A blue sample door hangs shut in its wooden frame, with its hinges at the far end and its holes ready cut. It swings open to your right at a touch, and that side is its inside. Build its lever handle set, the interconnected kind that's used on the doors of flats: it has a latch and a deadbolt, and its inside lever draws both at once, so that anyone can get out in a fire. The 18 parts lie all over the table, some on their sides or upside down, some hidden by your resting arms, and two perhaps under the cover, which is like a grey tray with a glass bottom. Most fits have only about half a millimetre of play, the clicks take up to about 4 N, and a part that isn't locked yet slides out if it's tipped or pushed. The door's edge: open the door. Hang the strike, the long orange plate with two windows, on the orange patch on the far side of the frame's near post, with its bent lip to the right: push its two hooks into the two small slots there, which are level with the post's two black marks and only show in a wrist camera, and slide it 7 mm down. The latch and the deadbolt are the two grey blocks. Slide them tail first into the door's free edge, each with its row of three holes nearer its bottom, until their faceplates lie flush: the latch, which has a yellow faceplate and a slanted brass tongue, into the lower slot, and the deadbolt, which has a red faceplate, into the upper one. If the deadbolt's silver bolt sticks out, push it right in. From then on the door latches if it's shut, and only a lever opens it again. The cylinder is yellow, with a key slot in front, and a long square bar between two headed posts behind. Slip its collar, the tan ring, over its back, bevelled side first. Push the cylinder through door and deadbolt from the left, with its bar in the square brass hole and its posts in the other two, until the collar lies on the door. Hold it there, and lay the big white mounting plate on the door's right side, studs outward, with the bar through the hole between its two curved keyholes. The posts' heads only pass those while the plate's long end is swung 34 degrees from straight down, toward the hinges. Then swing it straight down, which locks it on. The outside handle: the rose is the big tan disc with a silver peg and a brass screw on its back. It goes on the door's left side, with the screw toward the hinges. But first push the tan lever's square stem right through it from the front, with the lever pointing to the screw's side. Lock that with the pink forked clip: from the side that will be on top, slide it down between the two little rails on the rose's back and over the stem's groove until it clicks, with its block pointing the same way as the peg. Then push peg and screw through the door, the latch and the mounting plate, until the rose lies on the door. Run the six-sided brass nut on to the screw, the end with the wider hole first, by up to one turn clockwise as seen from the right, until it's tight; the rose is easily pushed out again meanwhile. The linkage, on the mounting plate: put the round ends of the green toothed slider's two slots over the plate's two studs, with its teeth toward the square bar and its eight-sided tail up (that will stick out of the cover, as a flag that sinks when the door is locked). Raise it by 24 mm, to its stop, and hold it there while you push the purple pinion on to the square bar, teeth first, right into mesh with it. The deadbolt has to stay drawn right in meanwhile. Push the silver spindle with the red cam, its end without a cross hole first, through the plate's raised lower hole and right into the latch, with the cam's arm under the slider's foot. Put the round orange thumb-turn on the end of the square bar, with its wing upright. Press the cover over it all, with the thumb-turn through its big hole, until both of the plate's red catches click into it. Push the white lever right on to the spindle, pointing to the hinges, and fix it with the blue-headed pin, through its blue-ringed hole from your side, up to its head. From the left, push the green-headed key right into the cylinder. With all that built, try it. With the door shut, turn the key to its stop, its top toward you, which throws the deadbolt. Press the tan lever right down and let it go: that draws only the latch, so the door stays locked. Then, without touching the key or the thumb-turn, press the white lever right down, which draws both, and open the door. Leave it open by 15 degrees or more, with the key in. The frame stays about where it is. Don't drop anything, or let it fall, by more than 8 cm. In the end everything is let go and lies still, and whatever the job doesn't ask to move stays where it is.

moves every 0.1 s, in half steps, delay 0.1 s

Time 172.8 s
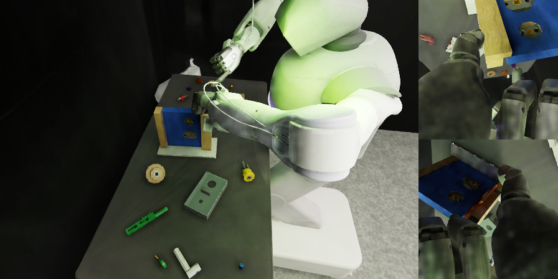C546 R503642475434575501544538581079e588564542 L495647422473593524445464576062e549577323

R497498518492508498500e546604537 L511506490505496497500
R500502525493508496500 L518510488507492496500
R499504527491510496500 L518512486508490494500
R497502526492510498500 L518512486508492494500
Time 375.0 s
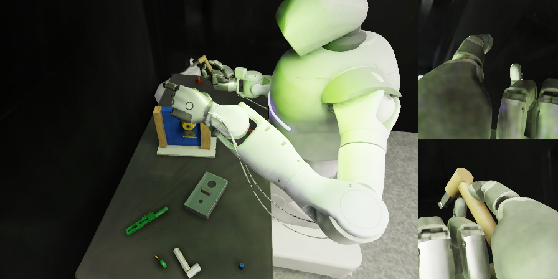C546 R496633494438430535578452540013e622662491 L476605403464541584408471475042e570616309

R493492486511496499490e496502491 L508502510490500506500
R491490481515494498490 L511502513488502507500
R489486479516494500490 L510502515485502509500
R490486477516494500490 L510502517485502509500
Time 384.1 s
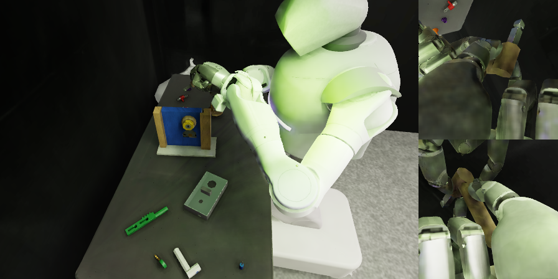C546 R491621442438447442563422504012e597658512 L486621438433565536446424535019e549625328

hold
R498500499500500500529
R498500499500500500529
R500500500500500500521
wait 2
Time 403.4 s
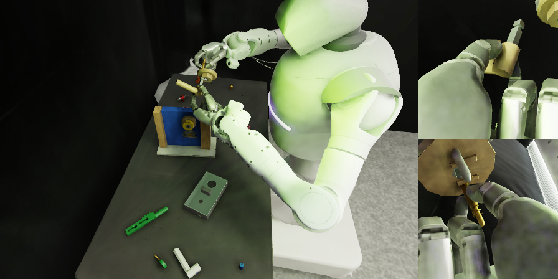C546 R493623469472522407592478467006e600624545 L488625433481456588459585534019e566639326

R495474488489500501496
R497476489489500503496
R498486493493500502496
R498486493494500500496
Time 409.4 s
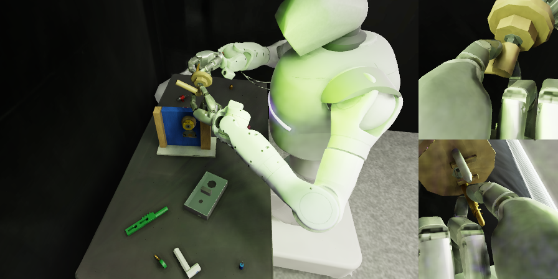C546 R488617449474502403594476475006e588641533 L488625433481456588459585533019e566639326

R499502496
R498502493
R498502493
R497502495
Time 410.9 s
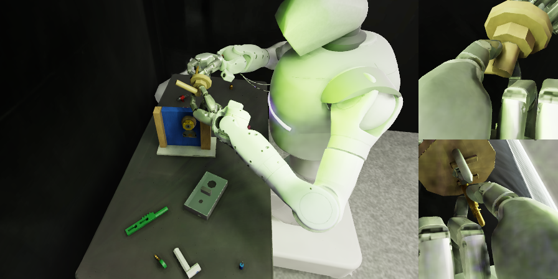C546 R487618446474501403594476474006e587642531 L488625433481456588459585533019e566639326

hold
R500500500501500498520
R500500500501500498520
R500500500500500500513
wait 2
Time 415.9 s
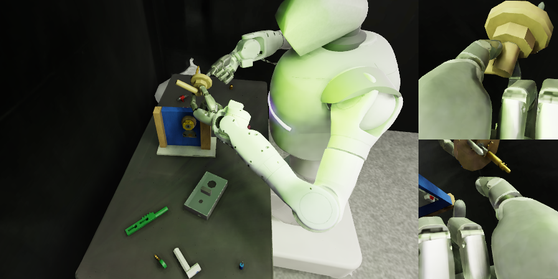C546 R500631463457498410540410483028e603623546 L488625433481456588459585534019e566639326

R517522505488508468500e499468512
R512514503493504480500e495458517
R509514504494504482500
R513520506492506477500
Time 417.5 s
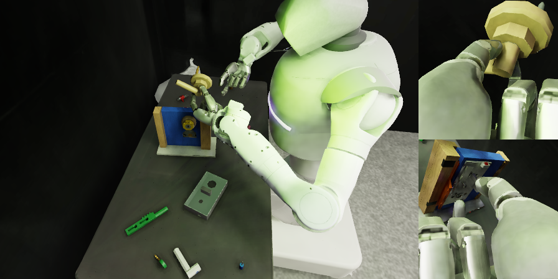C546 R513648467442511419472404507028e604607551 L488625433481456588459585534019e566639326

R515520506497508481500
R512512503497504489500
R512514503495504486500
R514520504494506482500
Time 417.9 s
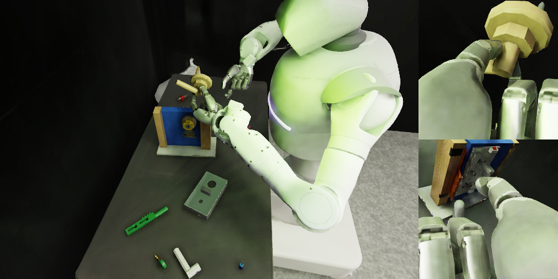C546 R515651468440516422461409511028e603603551 L488625433481456588459585534019e566639326

R515522504495508480500
R512516503497506487500
R512516503497506487500
R516520502494506482500
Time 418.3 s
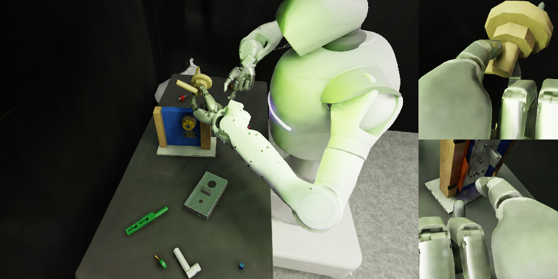C546 R518655468439521424451414516028e603603551 L488625433481456588459585534019e566639326

R518522503494508482500e498490501
R514518504498506485500e496488501
R511516505497506487500
R514518504496506484500
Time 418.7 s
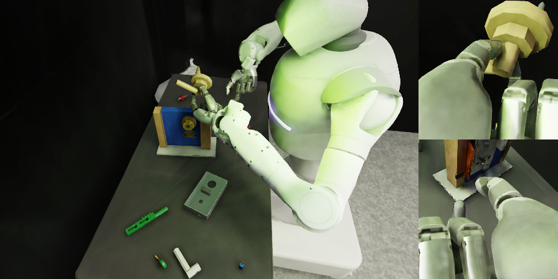C546 R522660469438526426442422521028e603602551 L488625433481456588459585534019e566639326

R518522503496506482500
R516518502496506484500
R514520504496508484500
R515522504496508482500
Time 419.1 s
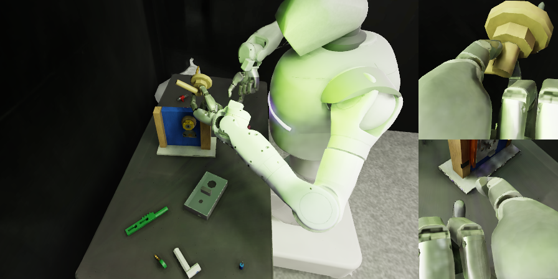C546 R525664470438532428434430526028e603602551 L488625433481456588459585534019e566639326

R518522503496506482500
R516520502498506485500
R516520502498508485500
R518522503496508482500
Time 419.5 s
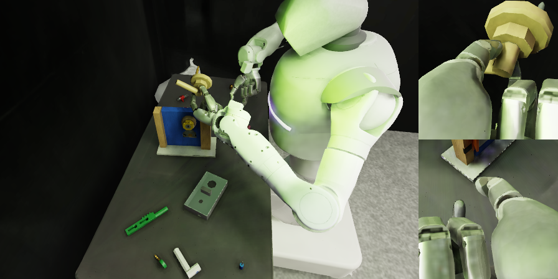C546 R528667470438537431428438531028e603604551 L488625433481456588459585534019e566639326

R517524505496506482500
R515522504498506485500e494498500
R516520502496508482500e494496500
R514518504498508485500
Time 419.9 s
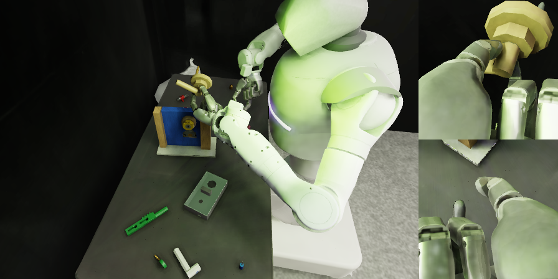C546 R532673471440544433422449537028e603604551 L488625433481456588459585534019e566639326

R516522502498506485500
R518522503496506482500
R515520504496506484500
R513520506498508485500
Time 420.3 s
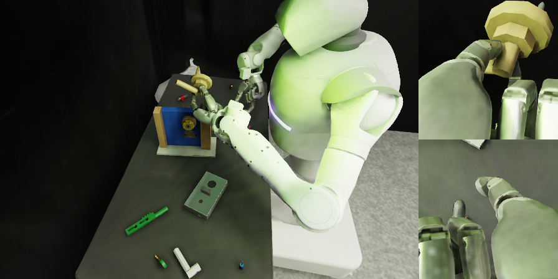C546 R536678472442550435418460542028e602605551 L488625433481456588459585534019e566639326

R516522502496508482500
R514520504498506485500
R514518504498506485500
R514520504496508484500
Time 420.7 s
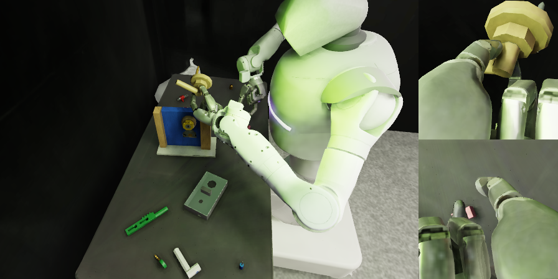C546 R539682472445555437417471547028e600604551 L488625433481456588459585534019e566639326

R514520504496508482500
R518520503498506483500
R512518503497506487500
R512518503497506487500
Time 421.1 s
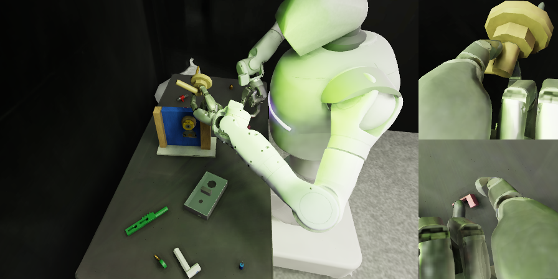C546 R543687473449560439417483552028e598604551 L488625433481456588459585534019e566639326

R514518502497506487500
R510514503497504489500
R510514501497504489500
R502506501500504494500
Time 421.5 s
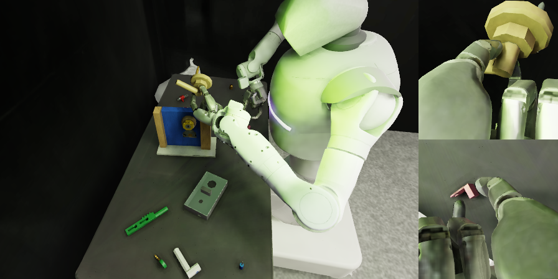C546 R546690474453564439417492556028e596604551 L488625433481456588459585534019e566639326

R506508502500502494500
R508510500498502493500
R506508500498504493500
R506508500498504493500
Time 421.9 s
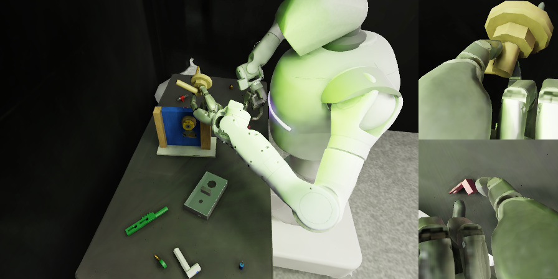C546 R547692474455566440418496557028e595604551 L488625433481456588459585534019e566639326

R506510502500502494500
R504508501500502494500
R502506501499502496500
R504504501499502496500
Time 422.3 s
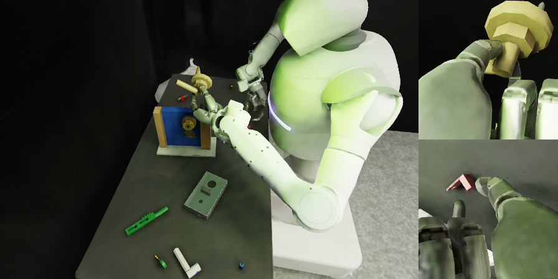C546 R549694474457567440419501559028e594605551 L488625433481456588459585534019e566639326

R504504499499502496500
R502504501
R502504501499502498500
R504506501499502496500
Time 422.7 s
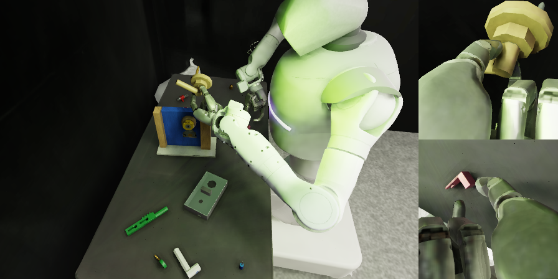C546 R549695474458568440420503560028e593605551 L488625433481456588459585534019e566639326

R504506499499502496500
R504506499499502496500
R504506501499502496500
R504506501499502496500
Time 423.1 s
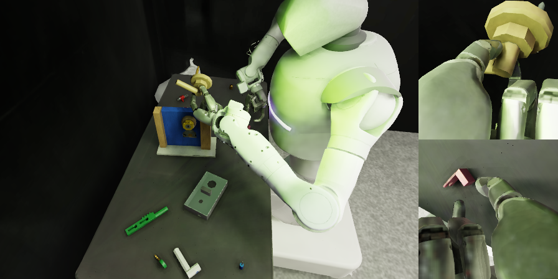C546 R550696475459569441421506561028e593605550 L488625433481456588459585534019e566639326

R502504499499502496500
R504504499
hold
hold
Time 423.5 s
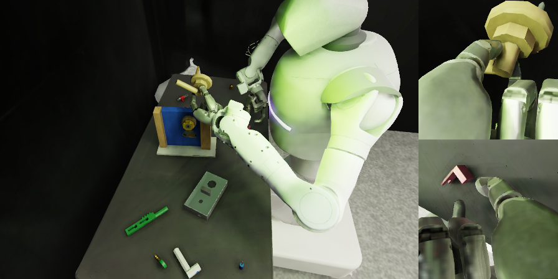C546 R551697475460570441422509562028e592605550 L488625433481456588459585534019e566639326

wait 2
R493508494499500498500
R489516487
R487516480498498499500
R487516480
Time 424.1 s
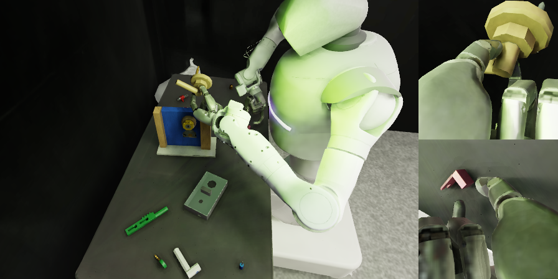C546 R550699473461570440422510562028e590607550 L488625433481456588459585534019e566639326

R493510488
R492510490500498500500e471500492
R489514487e463500490
R489508489
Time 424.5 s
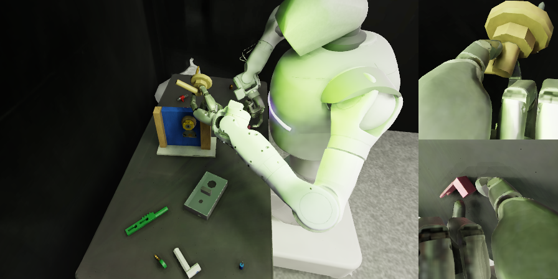C546 R548702470462570440421510561028e584609548 L488625433481456588459585533019e566639326

R497504495498498499490
R501504498498498499490
R502506499500500500490
R500506500
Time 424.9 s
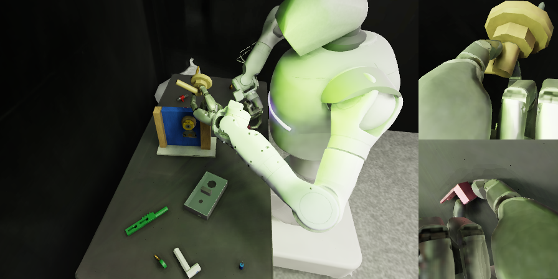C546 R547704469462570439421510560018e581609547 L488625433481456588459585533019e566639326

R500504500500500500484e485492496
R500500500500500500487e485490496
R496498499500500500494
R499500498500500500494
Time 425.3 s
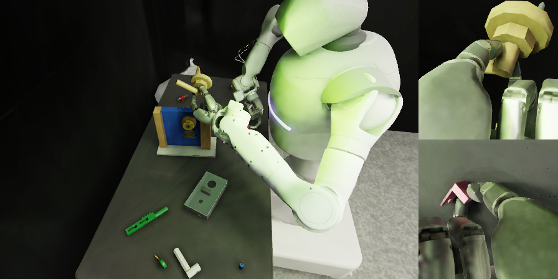C546 R547704469462570439421510561009e580608547 L488625433481456588459585533019e566639326

R498500499500500500494
R500488500
R500476500
R500472500
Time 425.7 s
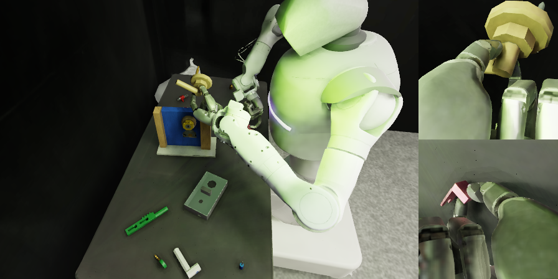C546 R547703469462570439421510561009e580607547 L488625433481456588459585533019e566639326

R498472499
R498472499
R500472500
R499472502e503478503
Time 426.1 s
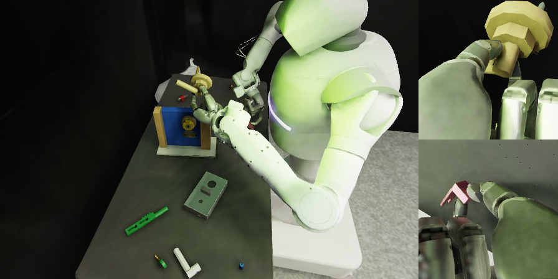C546 R547697469462570439421510561009e583605548 L488625433481456588459585533019e566639326

R498484501e496484501
R496494499
hold
hold
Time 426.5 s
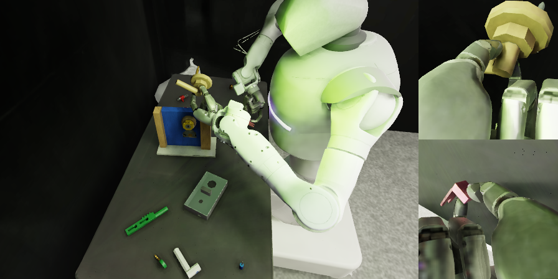C546 R547694469462570439421510561009e583602549 L488625433481456588459585533018e567639325

L502506492502500492490
L504510485504498486490
L506512479503496482490
L506514477503494480490
L505512483502496484490
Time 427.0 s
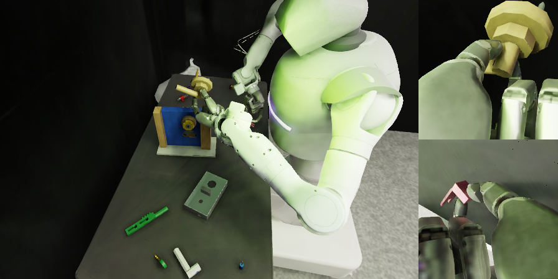C546 R547694469462570439421510561009e583602549 L489627430475457587468588535018e569639324

L505510483502496484490
L505510481503496482490
L505512481503496482490
L506510485501496488490
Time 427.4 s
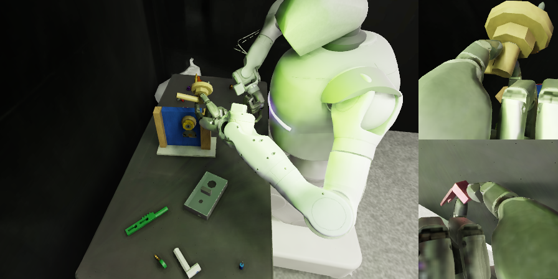C546 R547694469462570439421510561009e583602549 L490629426467458585478591536018e572638321

L506510487501496490490
L504508486503496488490
L504508486503498488490
L504508486501498488490
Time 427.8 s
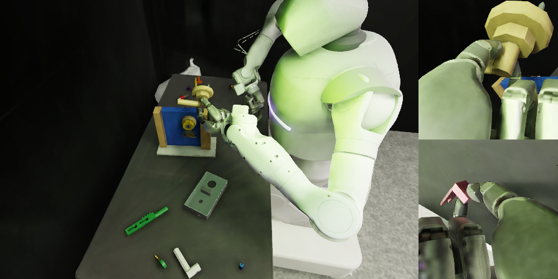C546 R547694469462570439421510561009e583602549 L491631423461460583485592537018e575638320

L503508488501498490490
L502504492502498492490
L502504492502498492490
L502506492502498492490
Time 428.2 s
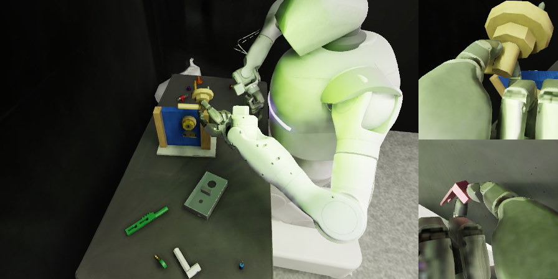C546 R547694469462570439421510561009e583602549 L491632421457462582490592537018e576637319

L502506492500498494490
L504504493500498494490e503490490
L504502493
L502504494501500496490
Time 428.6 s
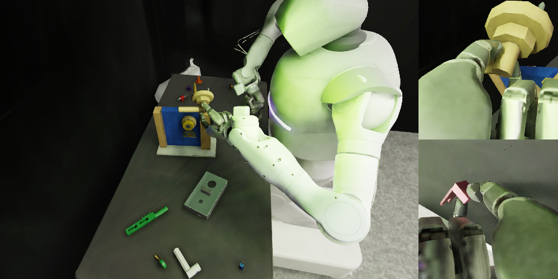C546 R547694469462570439421510561008e583602549 L492633419454464581494592538018e577636317

L502504494502498494490
L502504494502498494490
L501502496
L501502496501500496490
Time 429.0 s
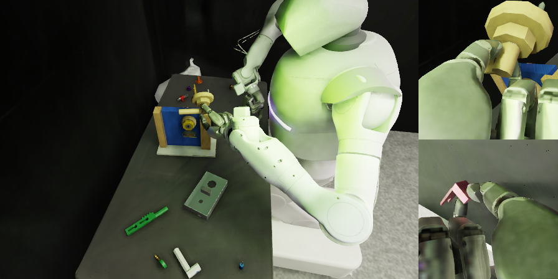C546 R547694469462570439421510561008e583602549 L492634418452465580497592539018e578635317

L502502494502500494490
L503504495500498494490
L503504495500498494490
L502504494502500494490
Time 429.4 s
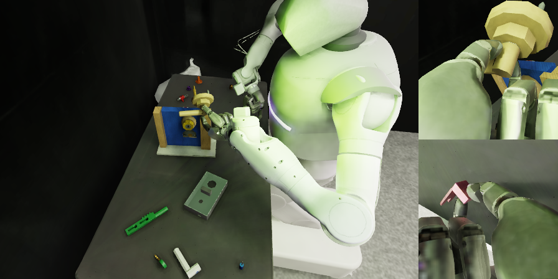C546 R547694469462570439421510561008e583602549 L493635417450466580500592539018e579635316

L502504494
L501502496
hold
hold
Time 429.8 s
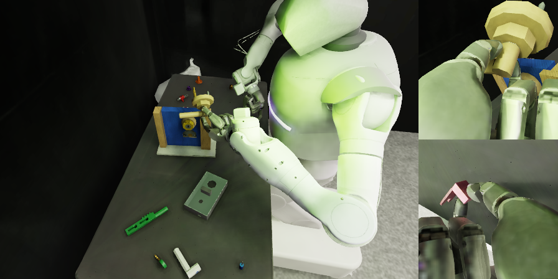C546 R547694469462570439421510561008e583602549 L493635416449467580502592539018e579634315

hold
R500488500
R500476500
R499476502
R498476501
R498472501
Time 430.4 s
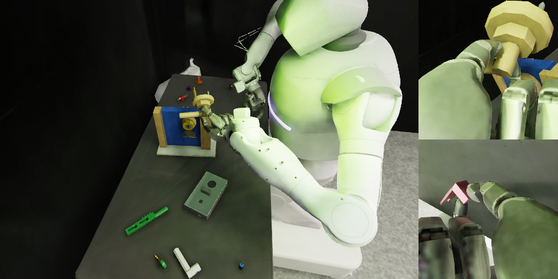C546 R547690469462570439421510561008e585600549 L493635416449467580502592540018e579634315

R499470502
R498470501
R498478499
R498478499
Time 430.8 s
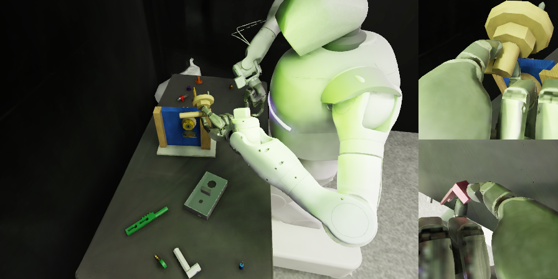C546 R547685469462570439421510561008e586597550 L493635416449467580502592540018e579634315

R500474500
R498472501
R498486501e492478498
R498496499
